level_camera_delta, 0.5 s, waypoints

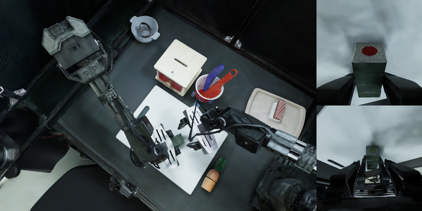R 86 629 40, -34 93 -14, 41 1 -91, 58. L 50 674 22, 34 92 17, -39 -2 92, 35. Camera 703, -2 97 24, 100 2 0

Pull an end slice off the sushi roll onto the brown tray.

R499500496500499500501 L504495501499499499465
